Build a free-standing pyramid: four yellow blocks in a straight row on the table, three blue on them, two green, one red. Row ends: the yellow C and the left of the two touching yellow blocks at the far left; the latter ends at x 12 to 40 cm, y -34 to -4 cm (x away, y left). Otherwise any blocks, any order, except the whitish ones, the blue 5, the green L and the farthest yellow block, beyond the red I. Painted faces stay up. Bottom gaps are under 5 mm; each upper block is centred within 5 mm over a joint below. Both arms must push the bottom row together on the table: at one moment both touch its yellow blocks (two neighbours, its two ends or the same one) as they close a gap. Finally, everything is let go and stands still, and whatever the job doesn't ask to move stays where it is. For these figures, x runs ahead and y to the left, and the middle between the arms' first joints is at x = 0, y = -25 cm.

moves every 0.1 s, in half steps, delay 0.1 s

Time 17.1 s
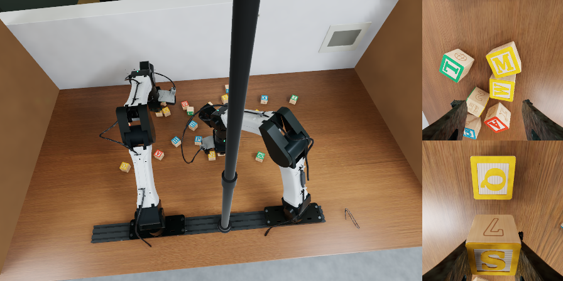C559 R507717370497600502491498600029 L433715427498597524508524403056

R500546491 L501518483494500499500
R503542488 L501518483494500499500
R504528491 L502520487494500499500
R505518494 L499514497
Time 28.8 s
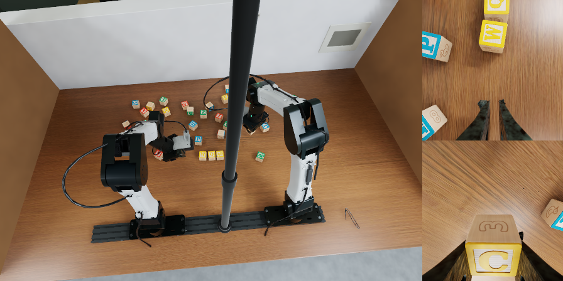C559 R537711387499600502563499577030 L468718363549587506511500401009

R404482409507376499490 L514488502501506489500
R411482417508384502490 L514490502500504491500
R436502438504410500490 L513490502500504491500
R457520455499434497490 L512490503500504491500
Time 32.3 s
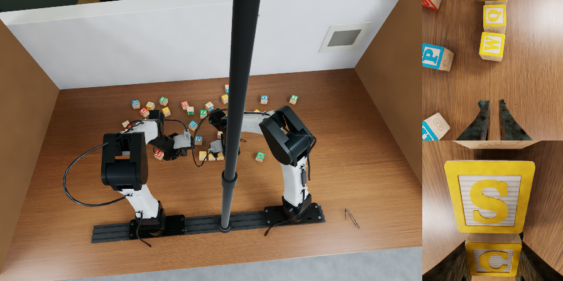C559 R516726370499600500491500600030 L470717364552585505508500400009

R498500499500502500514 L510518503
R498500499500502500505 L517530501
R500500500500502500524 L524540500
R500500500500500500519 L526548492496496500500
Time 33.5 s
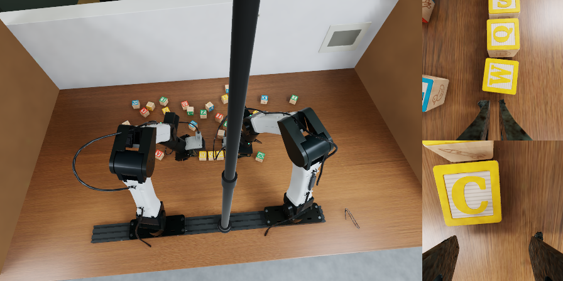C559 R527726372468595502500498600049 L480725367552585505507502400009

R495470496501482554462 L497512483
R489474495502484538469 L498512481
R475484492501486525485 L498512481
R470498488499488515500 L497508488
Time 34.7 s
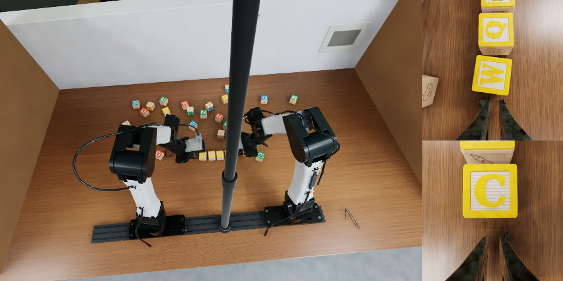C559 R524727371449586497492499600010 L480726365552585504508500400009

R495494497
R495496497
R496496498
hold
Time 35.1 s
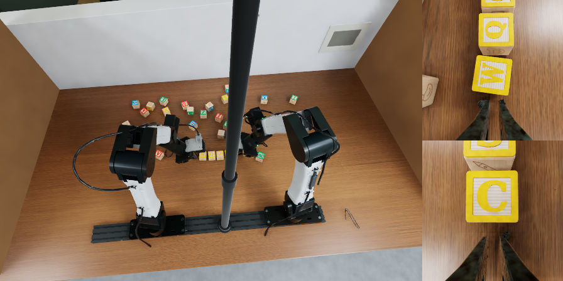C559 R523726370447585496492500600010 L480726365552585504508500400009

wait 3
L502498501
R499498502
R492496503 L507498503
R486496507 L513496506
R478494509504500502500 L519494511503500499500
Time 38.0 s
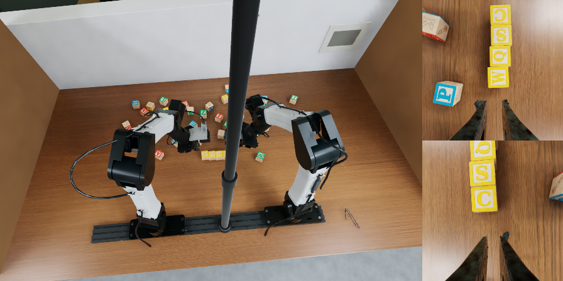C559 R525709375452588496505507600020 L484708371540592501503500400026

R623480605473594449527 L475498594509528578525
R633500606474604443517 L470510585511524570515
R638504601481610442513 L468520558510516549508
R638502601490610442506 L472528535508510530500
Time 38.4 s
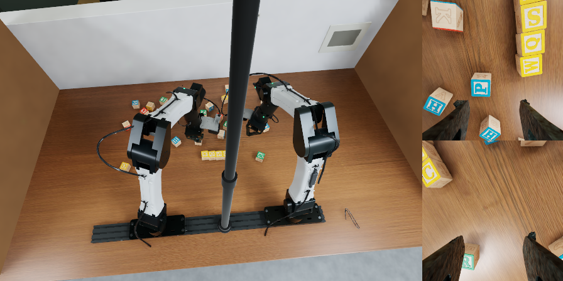C559 R543707391475597499553515584049 L484710382507600498490499401051

R620504584495594451500 L477520520505506518500
R600506568499578460500 L484510515504504511500
R572520539500552471500 L489504513504504506500
R550530520501534480500 L493504510502504505500
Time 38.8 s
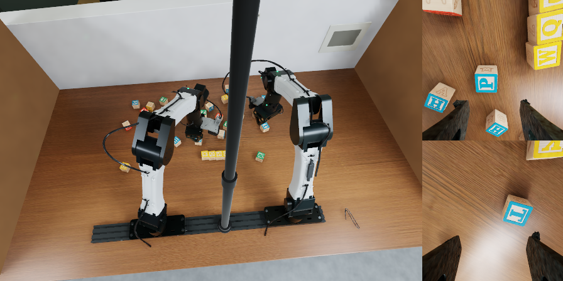C559 R557709401494600501583504556052 L482712383501600499489499401051

R527524508500516487500 L492504507502504505500
R514520502498508490500 L492502507500504504500
R512514497497504492500 L495502506
R514512498498502495500 L497500507
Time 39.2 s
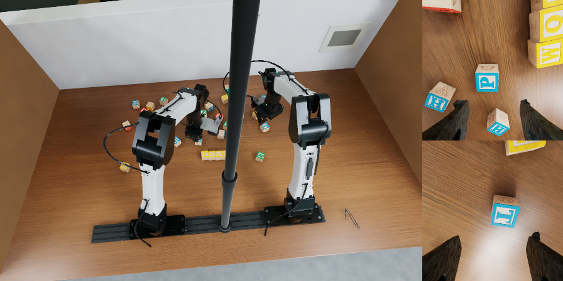C559 R558711402498600502586501550052 L481713383499600499488499401051

R514508498 L498494508
R515508496 L499492506
R515508496498502495500 L500494504
R515508496498502495500 L499496502
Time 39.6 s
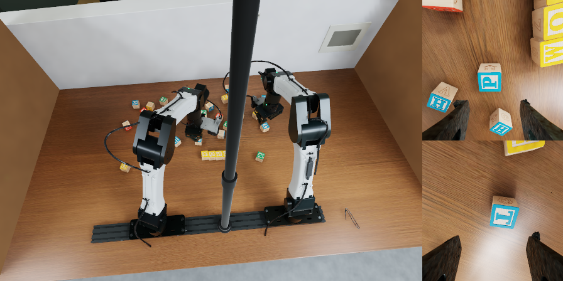C559 R558711403498600502586501550052 L481713384499600500487500401051

R513508495
R509506495
R505504498
R503502499
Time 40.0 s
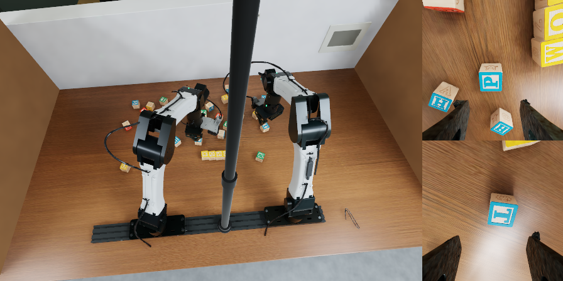C559 R559712402500600502586500550052 L481712385499600500487500401051

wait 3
L504522502
L507546503500498500500
L503546499
L498540486495498502500
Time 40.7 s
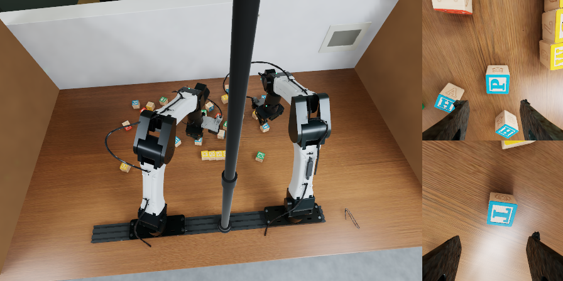C559 R560712402500600501587499550052 L482715387500600503487503401051

L496528480492498503500
L495520482495498502500
L497520483495498502500
L497520483495498502500
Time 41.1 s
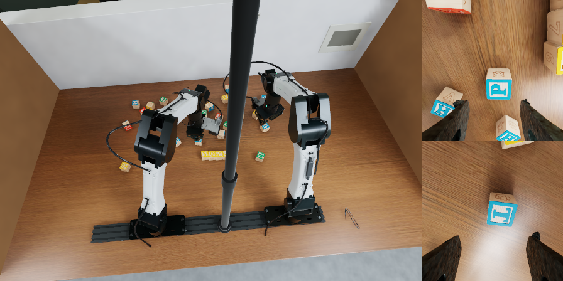C559 R560712402500600501587499550052 L482716386500600502487502401051

L497520488
L499520493
L500532496
L500546496
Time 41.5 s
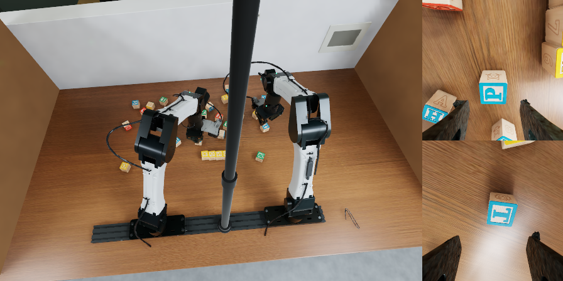C559 R560712402500600501587499550052 L482719386500600502488501401051

L499544493
L500534491
L501516494
L502508496
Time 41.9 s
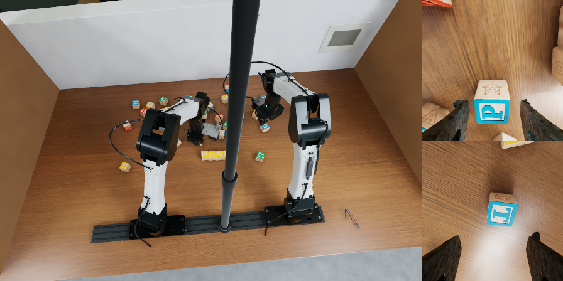C559 R560712402500600501587499550052 L481724385499600500488500401051

L500506496
L502506496
L502506496497500501494
L502506496497500501494
L502506496
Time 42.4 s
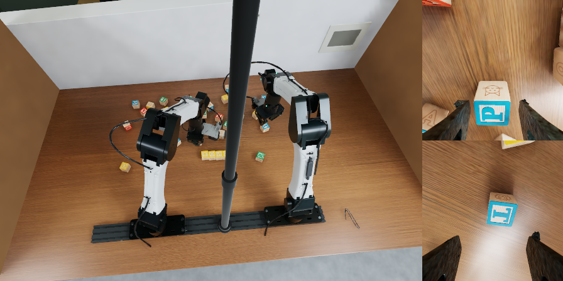C559 R560712402500600501587499550052 L481725385499600500488500401046

hold
hold
hold
L500500500500500500466
L500500500500500500466
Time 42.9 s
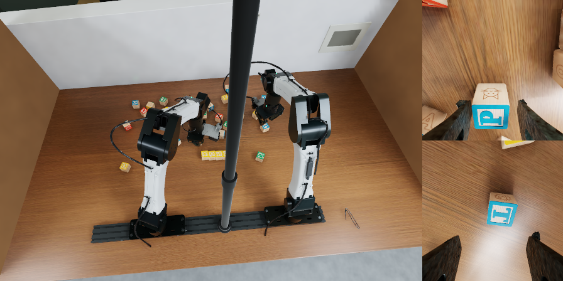C559 R560712402500600501587499550052 L482725385499600500488499401029

L500500500500500500483
L500500500500500500483
L500500500500500500483
L503466512508500497490
L508432524516500494490
L508404524516500494490
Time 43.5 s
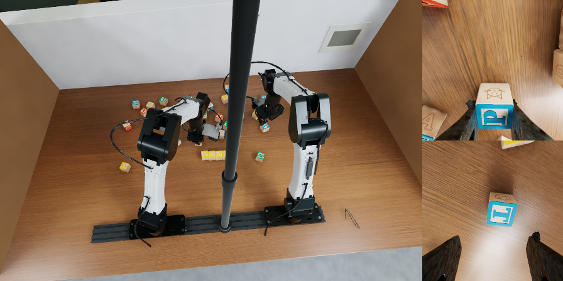C559 R560712402500600501587499550052 L481725385499600499488499401029

L508378524517500493490
L513362524519500493490
L515362514519500493490
L532396484514492493490
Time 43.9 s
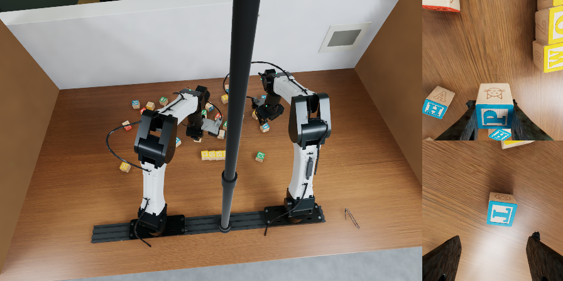C559 R560712402500600501587499550052 L482711384499600499488499401029

L546428460511486496490
L568454437509476495490
L577474417505468494490
L566484427504468495490
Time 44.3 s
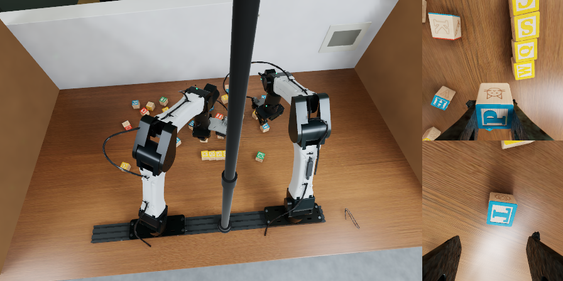C559 R560712402500600501587499550052 L492706373499600500493500400029

L554486448507470495490
L529506476504476497490
L512526488500482500490
L503520499500488500490
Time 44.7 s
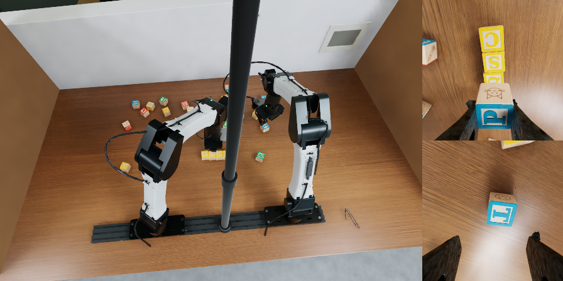C559 R560712402500600501587499550052 L499708366499600500504500400029

L500514500500494500490
L500506500
hold
hold
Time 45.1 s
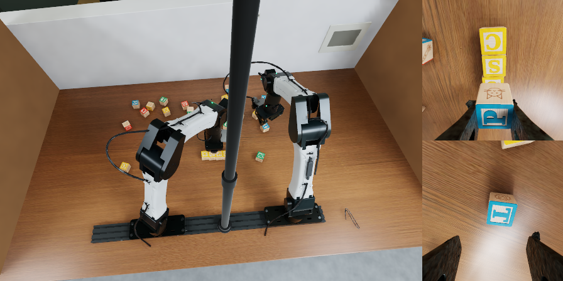C559 R560712402500600501587499550052 L499711366499600499506499400029

L501496503
L501496503
L501496503
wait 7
R502506501500502500500 L500500500
R504510502500506500500 L502502501
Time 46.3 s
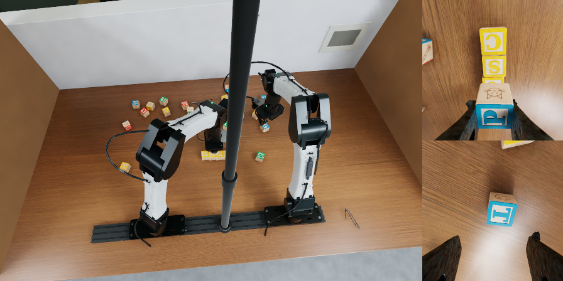C559 R560712402500600502587499550052 L499711366499600500506500400029

R505524503500516500500 L503512499
R508538502498524499500 L504522500
R507536499497522501500 L504532497
R506526496496520500500 L504536495
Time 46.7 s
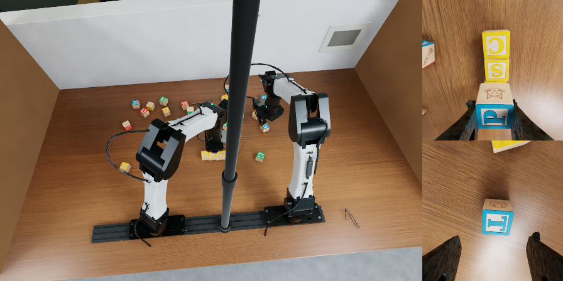C559 R561717403500600502590499543052 L500713367501600502506502400029

R503512499498512499500 L503534495496502505490
R500504500500508500500 L501530494494502504490
L498522495494500504490
L497516496
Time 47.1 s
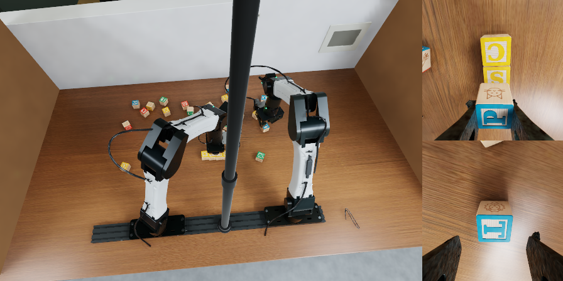C559 R561718403500600501592499538052 L501715367500600501506501400029

L497514496
L497514496
R498506499 L497514496
R500510500 L499512497
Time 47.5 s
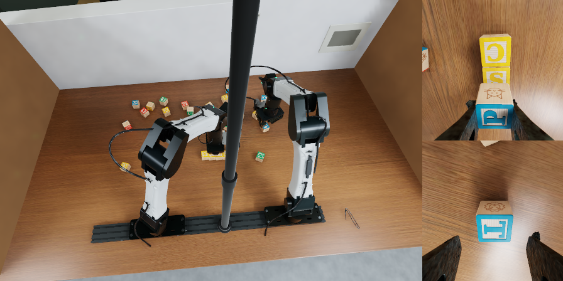C559 R561719403500600501593499537052 L501716367500600500506500400029

R500526500 L499506497
R500540500
R500540496 L500498500500500500514
R501530494
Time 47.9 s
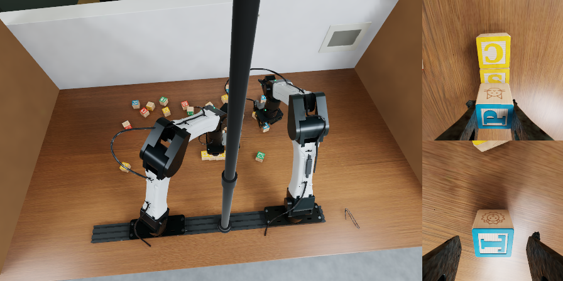C559 R561724403500600502593499537052 L500717366499600499506499400031

R499514497 L500498500500500500524
R500504500 L502498501500500500514
L502498501500500500507
hold
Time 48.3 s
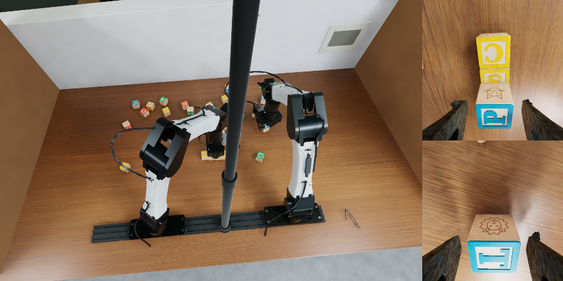C559 R561725403500600501593499537052 L500717366499600499506499400055

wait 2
L508466511507500495500
L513434519514500489500
R500502500500498500494 L507412519514498489500
R500502500500498500494 L500394518513496491500
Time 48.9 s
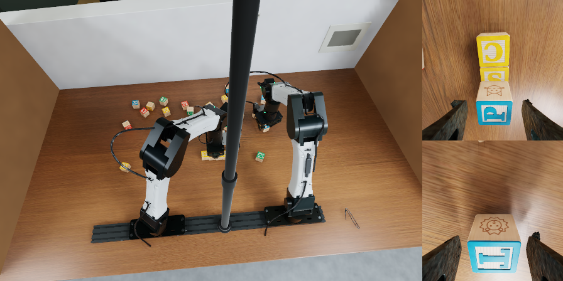C559 R561725403500600501593499537050 L500714366499600499506500400055

R500502500500500500463 L463412522510480494500
R500500500500500500465 L429440528507464495500
R498466513508498502484 L382466548506442496500
R497430525515498501484 L354480559506426496500
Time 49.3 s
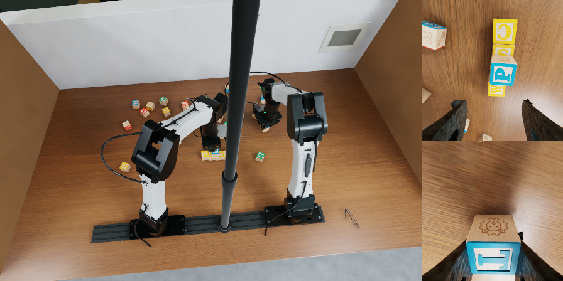C559 R561725403500600501593499537030 L491705371500600502521502402055

R492402521517498501484 L343500560502420496500
R487372523519496502490 L344514558498420499500
R473354514521484501490 L376518547499434497500
R462352502523472502490 L405524541499448497500
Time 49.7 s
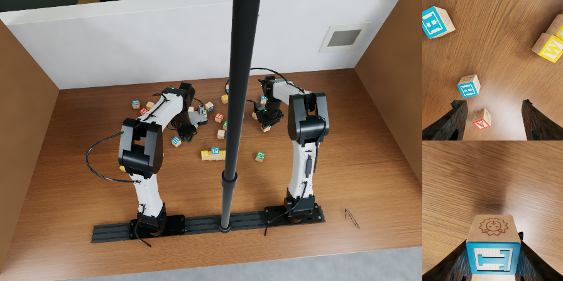C559 R561716401500600500593500538030 L465707380499600500561500421055

R425382462517444501490 L446526525501468498500
R392408435513418502490 L474530512501482498500
R365434407509396500490 L489522504501492498500
R360452389504386500490 L494522495
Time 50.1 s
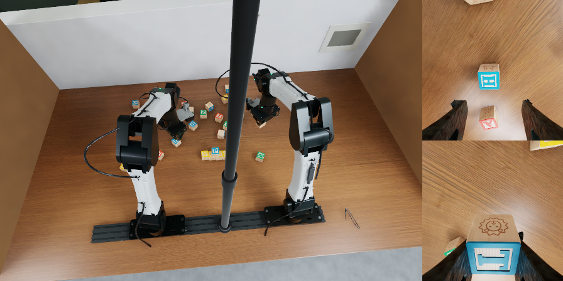C559 R546704392499600503575498566030 L459710383499600501570501429055

R359462391504382500490 L493518492
R360466395508382502490 L493514492
R378474408508394502490 L493510492
R396478417505406503490 L493510492
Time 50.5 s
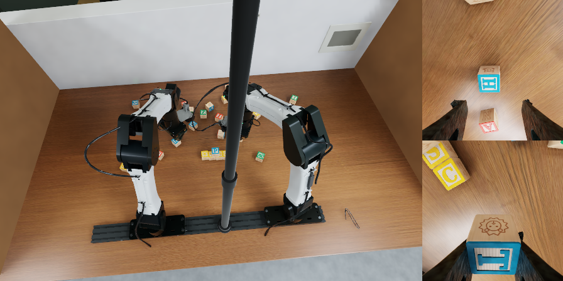C559 R522703374499600501524499597030 L459711383499600500570501429055

R432498447504436502490 L493510492
R457518469500458500490 L493510492
R477522487500476500490 L494506495
R486520493499486497490 L496502498
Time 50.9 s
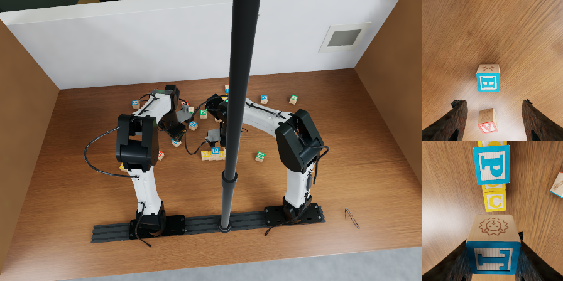C559 R513705369498600501498499600030 L458712382500600499571500430055

R488510492499490497490
R490502493500492500490
R490496493502492501490
R489496495502492501490
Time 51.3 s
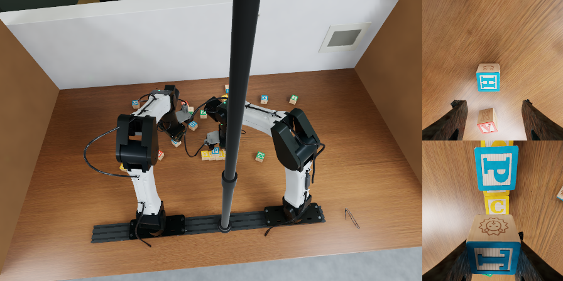C559 R513707368499600500497500600030 L458712382500600499571499430055

R492494494502494501490
R492494494502494501490
R494496495
R495496497
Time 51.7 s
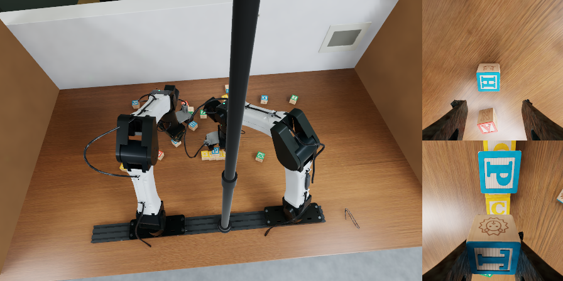C559 R512707368499600500495500600030 L458712382500600499571499430055

R496496498
R498496499
R500496500
R500496500
R499496502
R499494502
R499494502
R499496502
R499496502
R499496502
R497516507
R492536512
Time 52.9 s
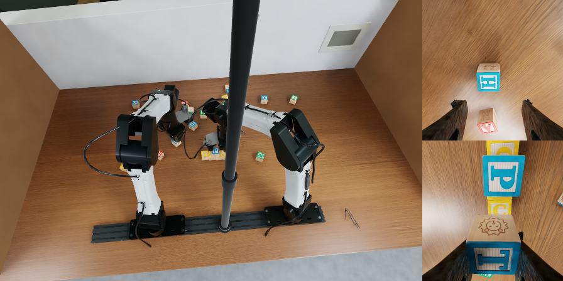C559 R511708368498600501494499600030 L458712382500600499571499430055

R497536507
R506532496494502495490
R509528495494502495490
R507526495494502495490
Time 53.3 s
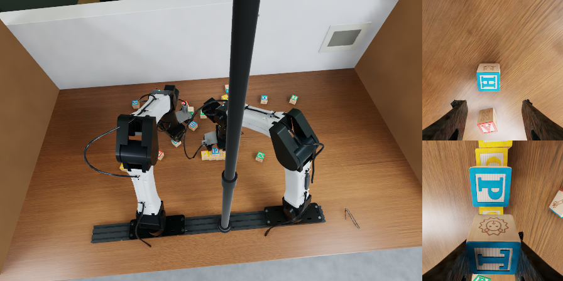C559 R510709369496600503494497600030 L458712382500600499571499430055

R506524496494502495490
R506522496494502495490
R505524498495502496490
R503520499
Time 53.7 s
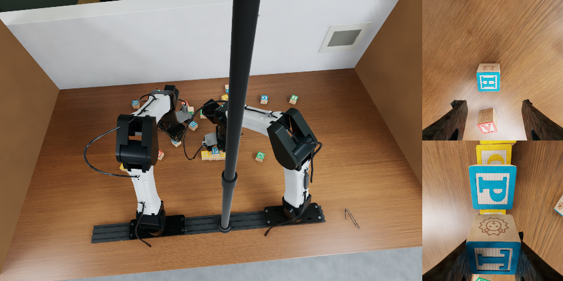C559 R511711369498600501494499600030 L458712382500600499571499430055

R498526499 L497524505
R494534499 L493546510
R493532497 L493542501
R496526494 L495528491493500501500
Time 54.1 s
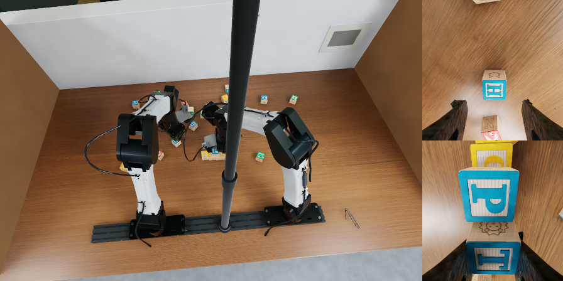C559 R510716369498600501494499600030 L457717384500600501572500431055

R495512496 L500508496
R495506496
R497504496
R497504496
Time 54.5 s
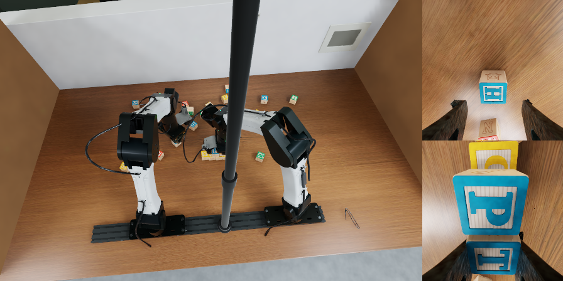C559 R510717369498600501494499600030 L457718383500600500572500431055

R497504496 L500508500
R497504496 L500514500
R497504496 L500530500
L500546496
R500502500500500500514 L500544491496502500485
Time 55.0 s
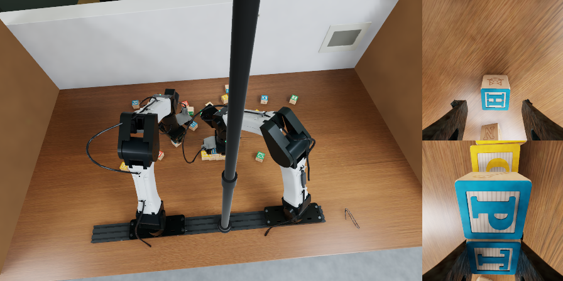C559 R509717369499600501494499600030 L457722385500600501572501431055

R500500500500500500505 L499534488496502500485
R500500500500500500524 L500516496498502499473
R500500500500500500519 L499506497500502500480
R500500500500500500511 L501504498500502500490
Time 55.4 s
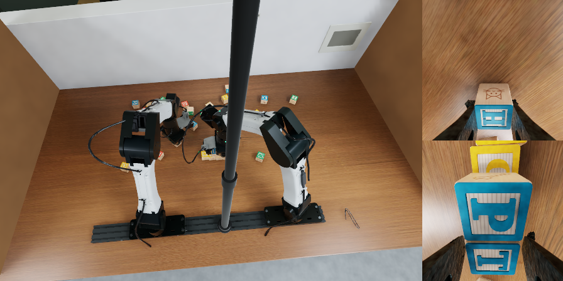C559 R509717369499600501495499600056 L457725384500600499572500431029

L499504497500500500492
L499504497500500500492
L499504497500500500492
R494468508505500504500 L500504496498500499483
R486434515511500510500 L499504497
R490412520513502511500 L502470510507500499490
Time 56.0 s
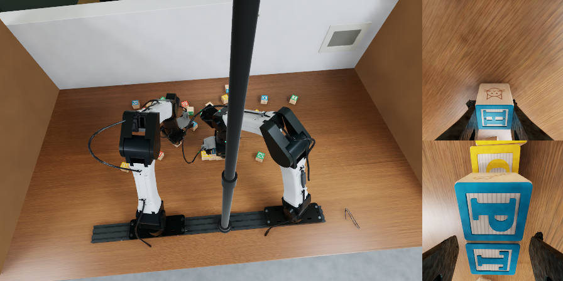C559 R510717368500600499495501600056 L457725384500600499572500431029

R492390525515506511500 L502438523516500499490
R517394548517524510500 L508408521516502499490
R544412570520542510500 L512380517516504499490
R588442600522566506500 L526362510516514499490
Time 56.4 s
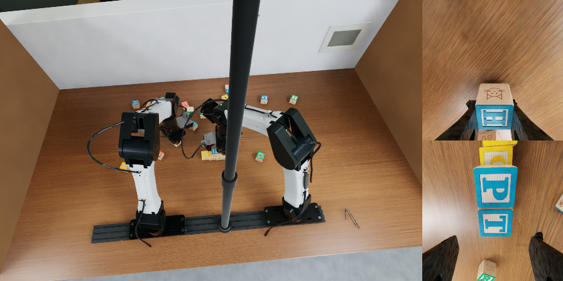C559 R512707371498600502502498600056 L457720382500600499572499430029

R619458621524584505500 L539356503516524499490
R634470633525596503500 L579378469513552500490
R638480637525600503500 L613402445512574499490
R638478637526600506500 L637432432510588498490
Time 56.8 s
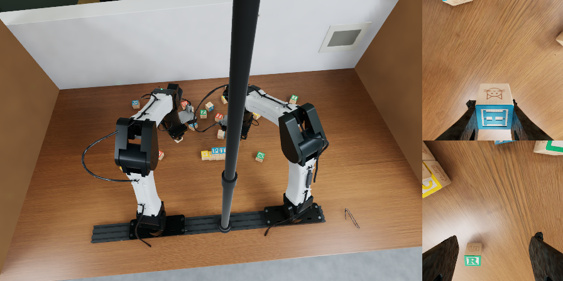C559 R534706388502600509547491588056 L467704377500600501556501417029

R638480637526602506500 L640460425509594500490
R643478633527602508500 L611486435504578502490
R643476633529602509500 L582498449501562503490
R646474630530602512500 L547508476501536503490
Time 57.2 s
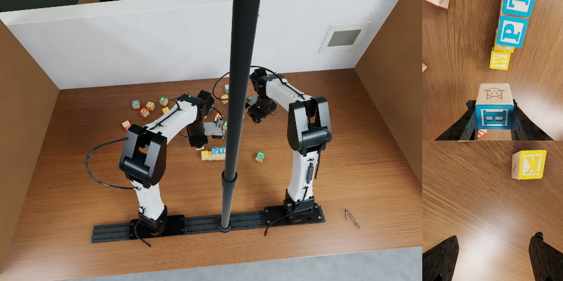C559 R558706408506598519585485550056 L487703365500600500514500401029

R648476626531602515500 L523522493498520504490
R649482620530602516500 L512520499498510504490
R649484616529602518500 L505516498498506504490
R636486605526594519500 L505502498
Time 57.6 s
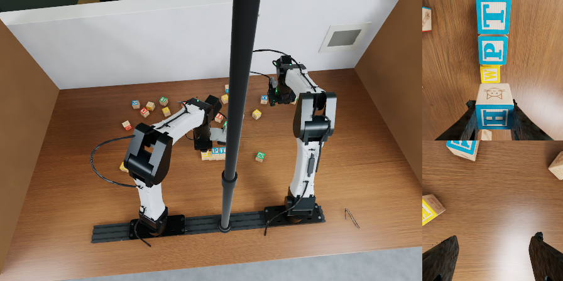C559 R581706427511596527599489499056 L489707365500600499508499400029

R626488594524588518500 L506494501
R592492571522566515500 L505494498
R565496553519548511500 L507494499
R539506530512528508500 L505494498
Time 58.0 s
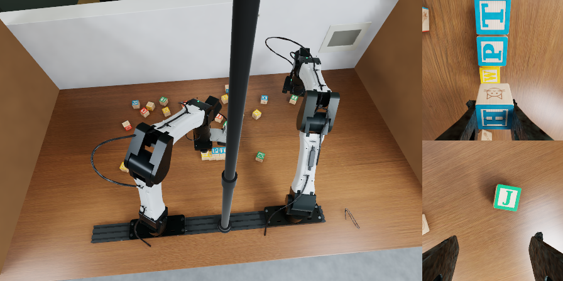C559 R597709438515594530593497462056 L489707365500600499507499400029

R524512518507516503500 L504494500
R520506514505508503500 L502494501
R520498510504506502500 L501494503
R519494507504506502500 L501494503
